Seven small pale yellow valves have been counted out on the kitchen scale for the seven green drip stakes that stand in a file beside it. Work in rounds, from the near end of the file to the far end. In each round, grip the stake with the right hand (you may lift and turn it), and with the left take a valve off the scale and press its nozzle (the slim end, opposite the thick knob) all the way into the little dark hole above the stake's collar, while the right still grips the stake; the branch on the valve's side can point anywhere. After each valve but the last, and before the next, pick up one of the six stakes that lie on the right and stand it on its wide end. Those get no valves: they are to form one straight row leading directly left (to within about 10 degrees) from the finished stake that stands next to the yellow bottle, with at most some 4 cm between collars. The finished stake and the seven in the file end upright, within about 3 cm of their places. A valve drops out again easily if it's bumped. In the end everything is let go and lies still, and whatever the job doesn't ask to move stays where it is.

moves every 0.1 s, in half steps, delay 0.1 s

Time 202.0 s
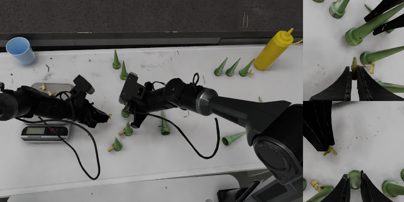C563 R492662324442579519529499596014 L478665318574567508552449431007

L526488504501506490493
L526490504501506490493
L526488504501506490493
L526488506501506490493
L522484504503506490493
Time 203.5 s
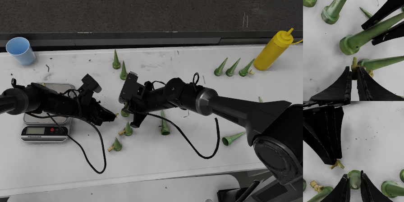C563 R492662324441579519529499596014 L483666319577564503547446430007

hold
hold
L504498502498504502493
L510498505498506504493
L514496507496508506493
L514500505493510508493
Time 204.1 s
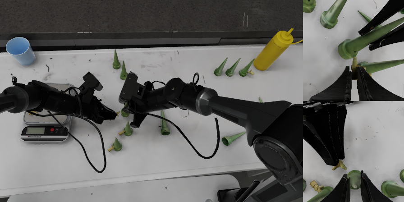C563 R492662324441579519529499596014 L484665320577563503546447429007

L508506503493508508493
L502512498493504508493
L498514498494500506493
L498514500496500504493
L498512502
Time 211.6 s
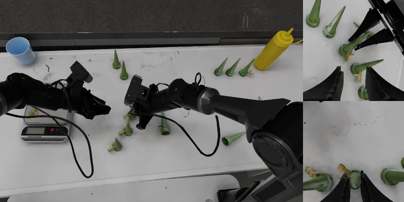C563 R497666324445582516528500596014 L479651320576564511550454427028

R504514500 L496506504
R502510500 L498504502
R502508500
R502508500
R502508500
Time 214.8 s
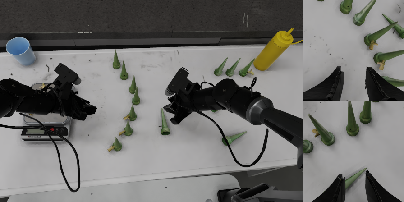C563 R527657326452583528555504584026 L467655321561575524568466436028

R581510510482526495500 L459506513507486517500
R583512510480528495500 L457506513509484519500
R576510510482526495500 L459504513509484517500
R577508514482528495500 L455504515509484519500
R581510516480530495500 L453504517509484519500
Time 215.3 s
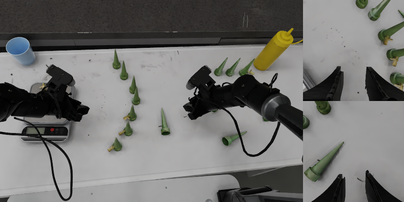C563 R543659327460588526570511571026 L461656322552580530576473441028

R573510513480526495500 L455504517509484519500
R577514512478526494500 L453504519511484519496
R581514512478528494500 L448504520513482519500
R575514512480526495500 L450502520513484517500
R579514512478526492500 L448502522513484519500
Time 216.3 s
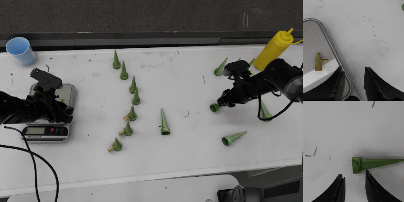C563 R574662333476596516591517538026 L449660322535585539587486453025

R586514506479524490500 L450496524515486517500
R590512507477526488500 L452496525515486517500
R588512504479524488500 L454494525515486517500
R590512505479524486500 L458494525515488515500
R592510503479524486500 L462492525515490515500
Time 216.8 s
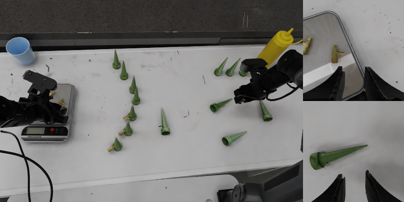C563 R590664336484598508597514520026 L443661322527586543591492459025

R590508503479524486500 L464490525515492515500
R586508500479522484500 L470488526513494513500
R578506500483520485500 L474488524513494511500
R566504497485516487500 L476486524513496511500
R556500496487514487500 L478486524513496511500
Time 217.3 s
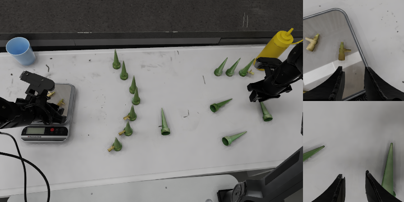C563 R605667338492600499600508504026 L441662323524587544592494461025

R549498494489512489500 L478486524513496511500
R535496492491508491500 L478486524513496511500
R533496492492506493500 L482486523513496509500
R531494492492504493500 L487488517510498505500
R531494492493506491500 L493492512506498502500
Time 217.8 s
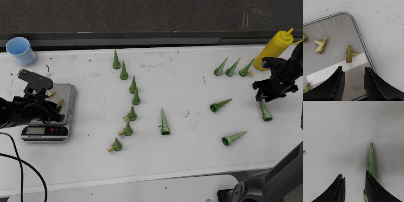C563 R611668339495600495600505497026 L439661324520586547593499462025

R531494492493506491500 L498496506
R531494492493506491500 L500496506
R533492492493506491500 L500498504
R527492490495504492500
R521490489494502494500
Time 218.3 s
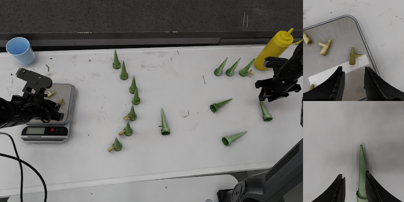C563 R615669340497600493600502494026 L438660325519585549593500463025

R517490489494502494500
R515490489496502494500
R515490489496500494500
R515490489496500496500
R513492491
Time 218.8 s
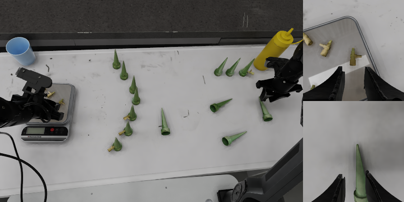C563 R616669339499600492600501493026 L438660326519585549593500463025

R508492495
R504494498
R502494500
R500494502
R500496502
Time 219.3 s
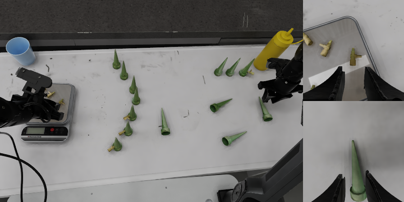C563 R617668338500600490600500493026 L438660326519585549593500463025

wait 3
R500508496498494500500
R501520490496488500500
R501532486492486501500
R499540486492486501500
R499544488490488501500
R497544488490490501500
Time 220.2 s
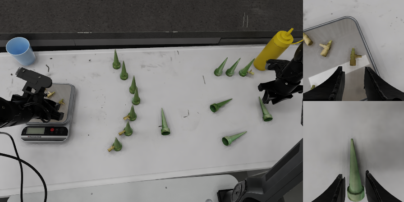C563 R618670337501599488600499498026 L438660326519585549593500463025

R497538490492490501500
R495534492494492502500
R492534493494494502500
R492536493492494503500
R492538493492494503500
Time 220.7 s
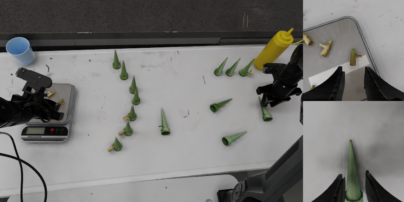C563 R618674336501599486600499500026 L438660326519585549593500463025

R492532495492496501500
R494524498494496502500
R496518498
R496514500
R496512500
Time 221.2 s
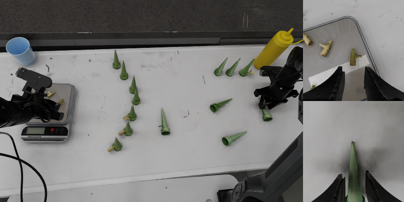C563 R618676336500599483600500501026 L438660326519585549593500463025

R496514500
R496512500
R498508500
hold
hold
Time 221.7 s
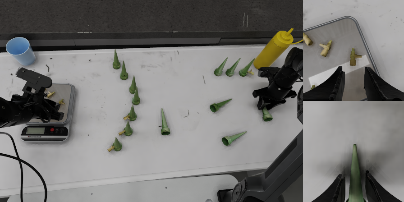C563 R617678336500598482600500502026 L438660326519585549593500463025

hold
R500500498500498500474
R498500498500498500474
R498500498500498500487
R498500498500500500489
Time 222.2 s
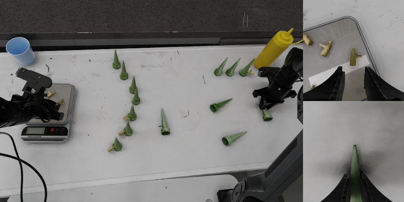C563 R617678336500598482600500502013 L438660326519585549593500463025

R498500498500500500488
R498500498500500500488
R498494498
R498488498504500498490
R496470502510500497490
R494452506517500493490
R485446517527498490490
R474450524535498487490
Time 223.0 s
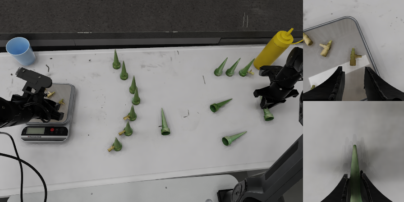C563 R617674335503599487600498503013 L438660326519585549593500463025

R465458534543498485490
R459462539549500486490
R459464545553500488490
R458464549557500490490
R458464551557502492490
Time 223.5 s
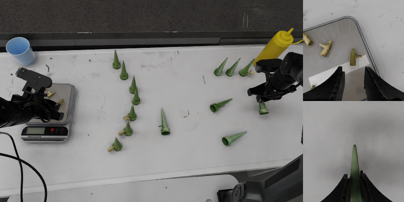C563 R609667339512598513599487506013 L438660326519585549593500463025

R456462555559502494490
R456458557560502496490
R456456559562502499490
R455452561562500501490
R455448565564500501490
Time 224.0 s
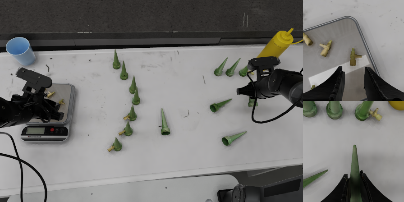C563 R599662344515588544598482504013 L438660326519585549593500463025

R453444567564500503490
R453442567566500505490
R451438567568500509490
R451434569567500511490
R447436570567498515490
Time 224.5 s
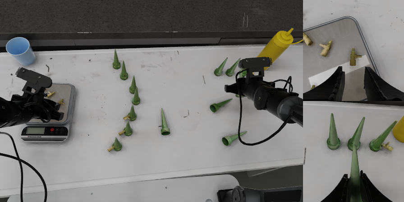C563 R588657351511570570599483501013 L438660326519585549593500463025

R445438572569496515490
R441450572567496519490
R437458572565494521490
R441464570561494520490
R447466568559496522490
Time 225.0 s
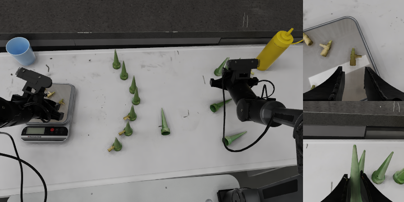C563 R575653361501545589600492503013 L438660326519585549593500463025

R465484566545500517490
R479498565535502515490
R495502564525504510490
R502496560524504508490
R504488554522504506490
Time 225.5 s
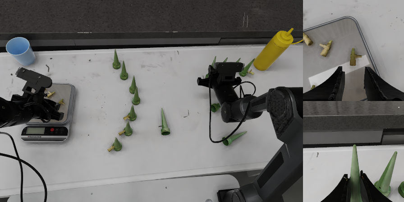C563 R568662368496536593600499505013 L438660326519585549593500463025

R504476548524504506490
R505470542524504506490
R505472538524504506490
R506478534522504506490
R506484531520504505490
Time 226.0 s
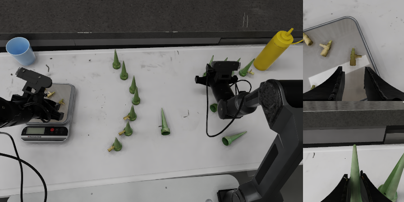C563 R568666372496535594600499505013 L438660326519585549593500463025

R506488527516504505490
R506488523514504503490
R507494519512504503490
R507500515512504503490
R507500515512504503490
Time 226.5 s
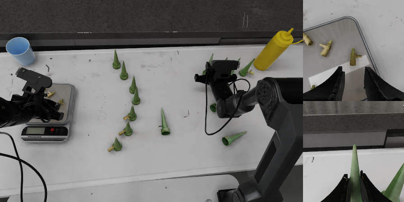C563 R568666374496532595600499504013 L438660326519585549593500463025

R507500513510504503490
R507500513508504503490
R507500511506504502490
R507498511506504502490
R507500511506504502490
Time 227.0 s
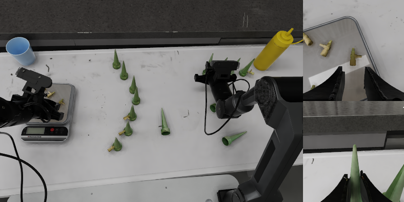C563 R568666375496530595600499504013 L438660326519585549593500463025

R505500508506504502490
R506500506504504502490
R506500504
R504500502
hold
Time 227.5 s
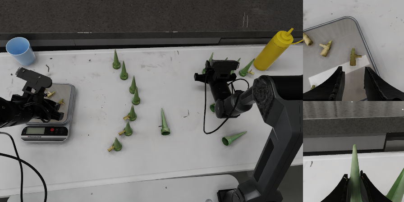C563 R568666376497528596600500504013 L438660326519585549593500463025

hold
R502500500500500502516
R502500500500500502516
R502500500500500502512
R504476506508500501500
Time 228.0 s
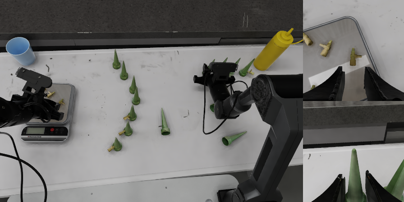C563 R568670375497533594600501503026 L438660326519585549593500463025

R501464508514500501500
R499466508512500499500
R497470508510500499500
R498476500506500500500
R499482492
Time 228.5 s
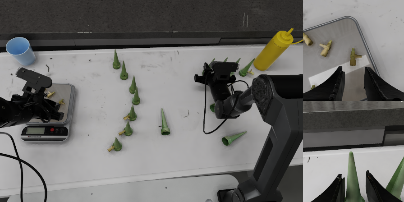C563 R569668375497530595600501502027 L438660326519585549593500463025

R500482474
R501480460
R500466446
R500456440502500498500
R492450441500496494500
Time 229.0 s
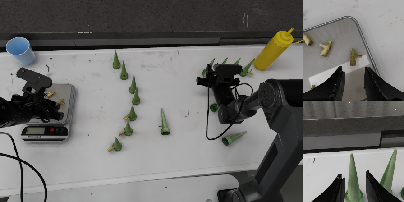C563 R569662369497529596600501502027 L438660326519585549593500463025

R484452445497494490500
R465470457487488479500
R450494466480484470500
R440512474473478464500
R438520475469476464500
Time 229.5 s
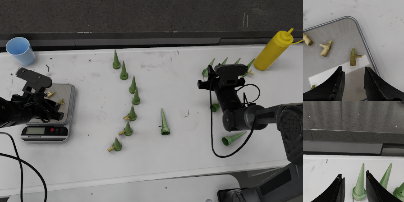C563 R564651360494531595599491509027 L438660326519585549593500463025

R435520477469474464500
R433516481470472466500
R431514483470470468500
R431514483470468468500
R431514481470464470500
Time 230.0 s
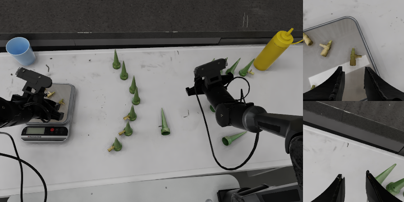C563 R551651355486548586591472530027 L438660326519585549593500463025

R431516479468464472500
R429516477468462476500
R430516475468460478500
R430516473467458480500
R432516473467456480500
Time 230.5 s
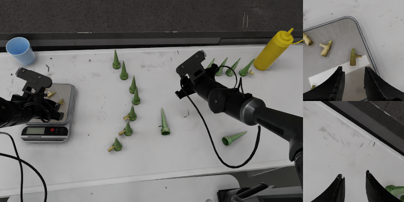C563 R538651352476565572576467555027 L438660326519585549593500463025

R432518471467454482500
R432520469467454484500
R430526467465454487500
R433530463463452489500
R435530461463450491500
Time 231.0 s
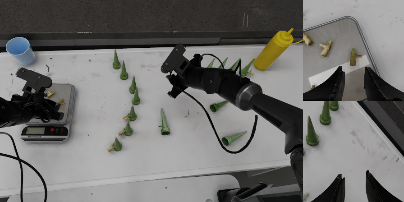C563 R526649349465576554553468579027 L438660326519585549593500463025

R433528459462450493500
R435526457464450497500
R435526455464448499500
R435524451464448501500
R442520450466450504500
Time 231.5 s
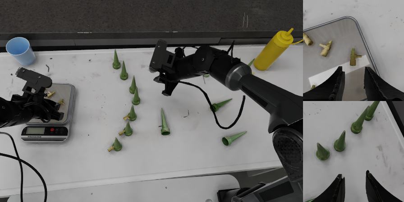C563 R515649347455583531526479594027 L438660326519585549593500463025

R453518452468460504500
R459516453469466506500
R463516453471468506500
R465514451471470506500
R467512452473472506500
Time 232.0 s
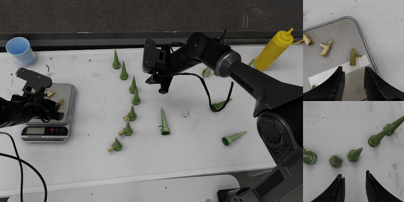C563 R509650345449585515505486599027 L438660326519585549593500463025

R471512454473478506500
R471510452473476506505
R469508452473474508500
R470508450473474508500
R474508450473478506500
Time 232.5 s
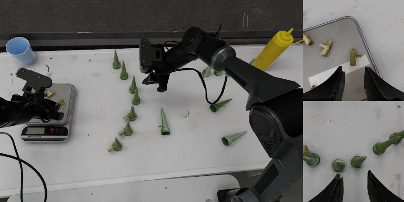C563 R506650345447585507495488599031 L438660326519585549593500463025

R479506452475484506500
R483506453475488506500
R485506453478488504500
R485506453478490504500
R485506453478490504500
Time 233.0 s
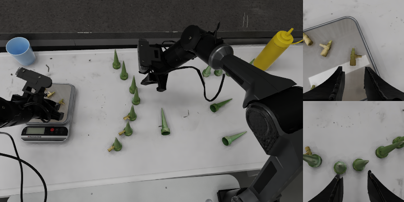C563 R505650345447584504492490599031 L438660326519585549593500463025

R487504457480490505500
R491504465484490503500
R496502474488492501500
R499500484492496499500
R501500490
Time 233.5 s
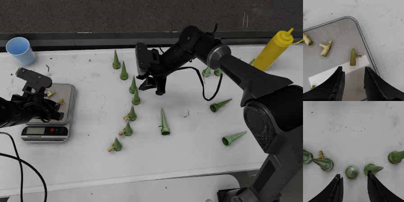C563 R503651340445583495488498599031 L438660326519585549593500463025

R500500496
hold
hold
hold
R498514500 L500504502
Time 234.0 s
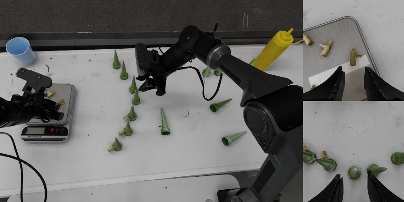C563 R503651339445583494488499599031 L438660326519585549593500463025

R496526500 L500508506
R494546500 L501520512
R492556499 L503526514
R494548500 L503522512
R496544500 L505520510
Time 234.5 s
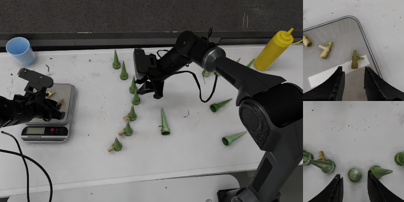C563 R502657339445583493488500599031 L438663327519585549593500464025

R496538500 L507518509
R496536500 L508518507
R498534498500500500500 L510514505
R500524498 L508510501
R500520498 L510508501
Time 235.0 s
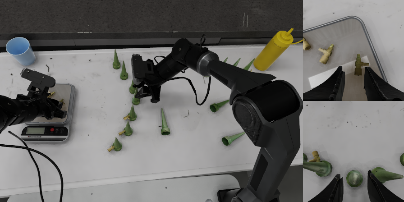C563 R500663339445583493488501599031 L438666329518585550594500465025

R500520498 L510506499
R500522496 L510508499
R500524496 L510508499
R502522496 L510506499
R504516496 L510504497
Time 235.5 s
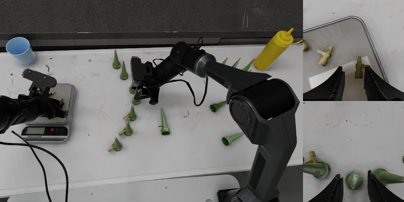C563 R500666339444583493489501599031 L438668330518585550594501465025

R504510496 L510502497
R504508496 L508502497
R504506496 L510500495
R504506496 L508500495
R504504496 L508500497
